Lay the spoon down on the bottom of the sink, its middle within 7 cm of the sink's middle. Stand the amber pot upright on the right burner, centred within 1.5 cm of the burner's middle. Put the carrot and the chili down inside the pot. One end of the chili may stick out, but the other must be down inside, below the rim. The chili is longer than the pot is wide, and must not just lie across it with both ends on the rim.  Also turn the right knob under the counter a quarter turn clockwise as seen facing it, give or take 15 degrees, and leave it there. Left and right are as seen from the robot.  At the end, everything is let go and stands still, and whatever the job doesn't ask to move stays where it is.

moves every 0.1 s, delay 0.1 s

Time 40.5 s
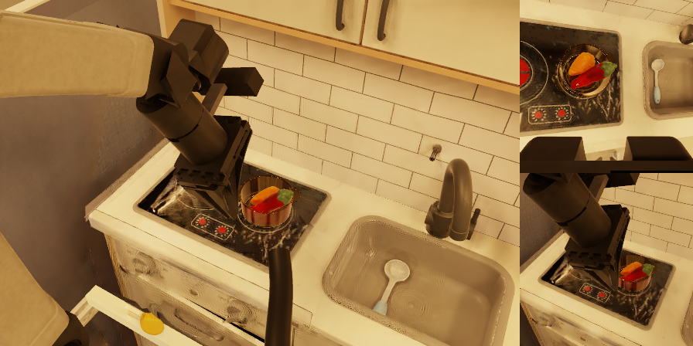C542 R488623364544587520579472446009

R487503486532549510500
R487504485533548510500
R488505485533548511500
R488506485533547511500
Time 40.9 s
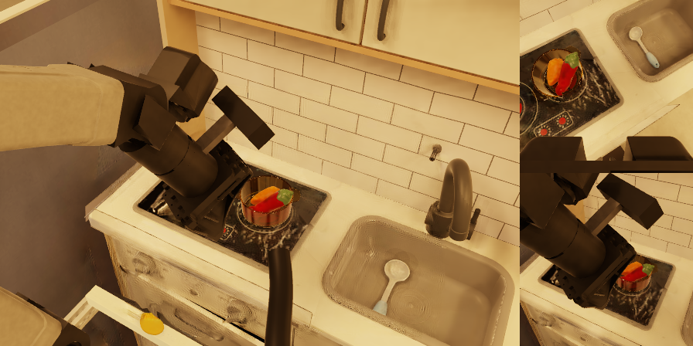C542 R483626357549584524539503408009

R489507486533545511492
R490508487532543511492
R494509490528537510500
R497509492524531508500
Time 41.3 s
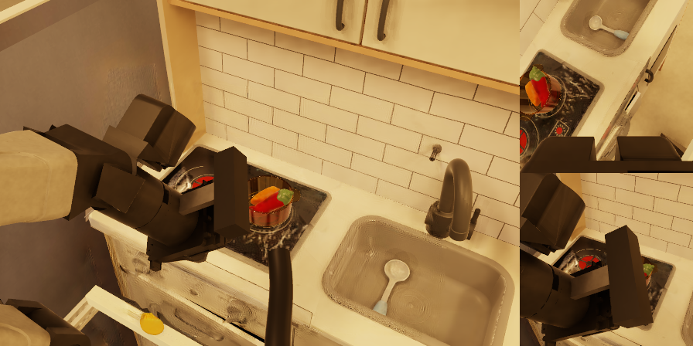C542 R479631350554580526496533406000

R500512495516520506500
R502516497509511505500
R502511500504505504500
R499505500502501503500
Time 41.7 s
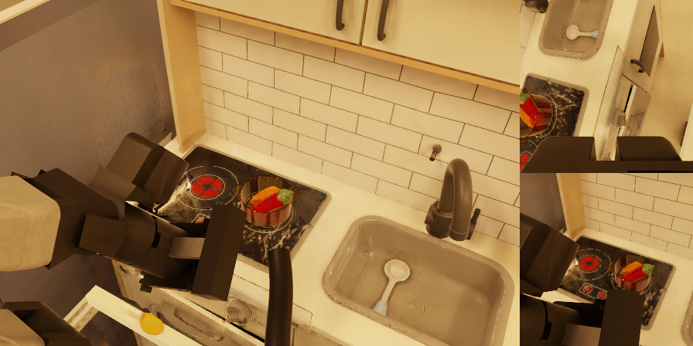C542 R480636348556579525479543412000

R498500502502500502500
R499498503503500501500
R499498503503500501500
R499498503503500501500
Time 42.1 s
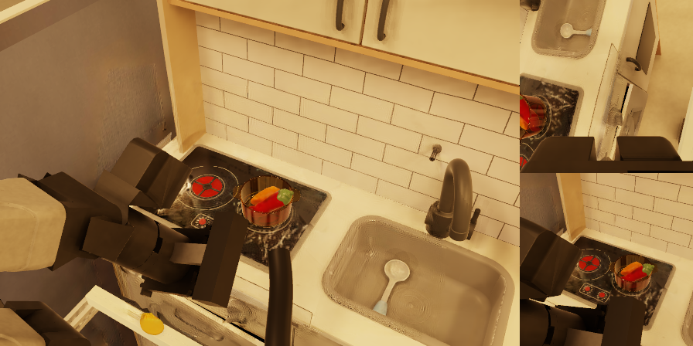C542 R479636348555580525478543412000

R499498502
R499499501
R500499501
hold
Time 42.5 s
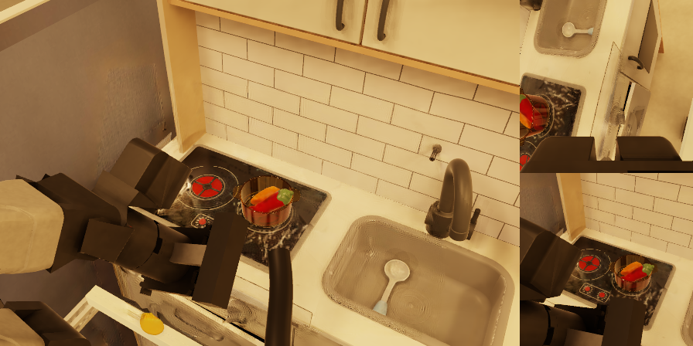C542 R479636349554580526478544413000

hold
R506507498
R512514497
R517526494
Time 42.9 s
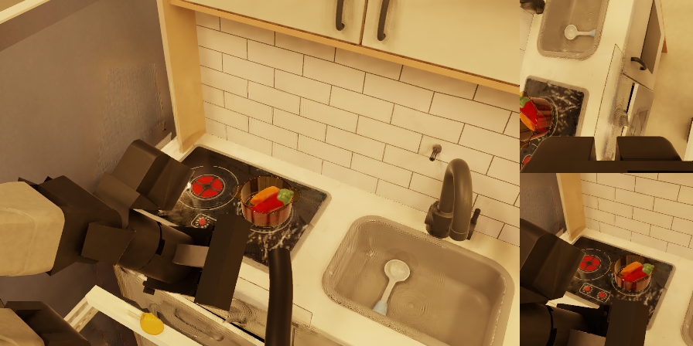C542 R481636350556578528477548415000

R517536492495497501500
R512539494494495502500
R507539496494494503500
R503532501496494502500
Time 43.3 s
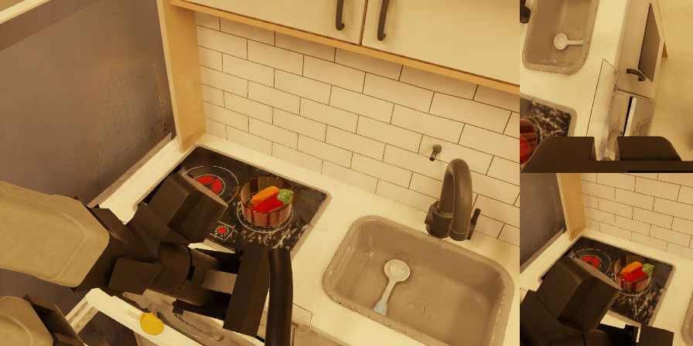C542 R489646349557577527475548416000

R499530502496495502500
R496526501496496502500
R496523500496497502500
R497518498497498502500
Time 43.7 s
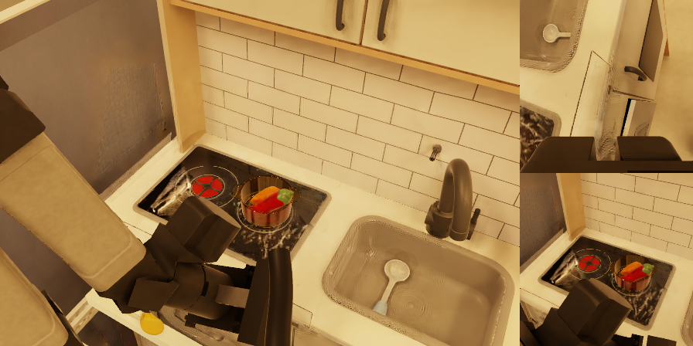C542 R491655350556578527477546415000

R497514497497499502500
R497509497497499501500
R498505498
R500503499
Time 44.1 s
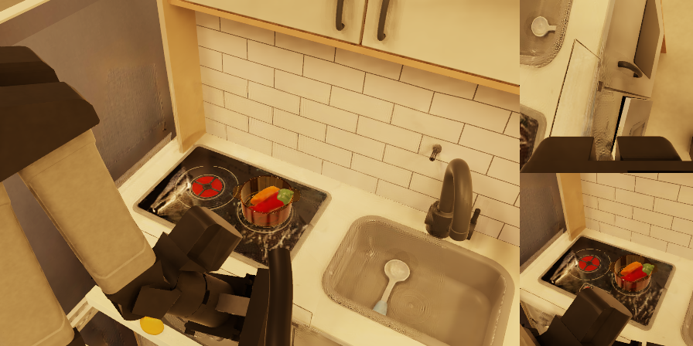C542 R490658349555579526476545414000

R500502499
R500502499
R500502499
hold
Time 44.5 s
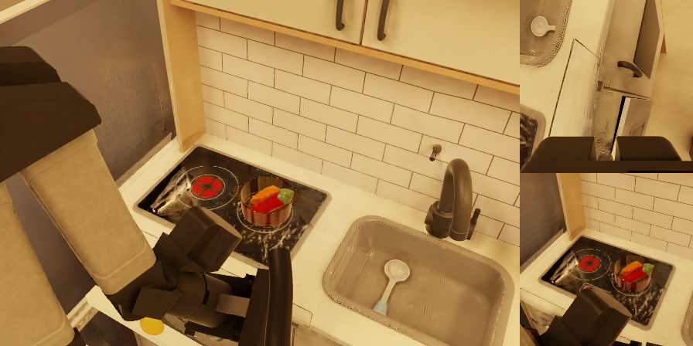C542 R490658349555579526476545414000

hold
hold
hold
hold
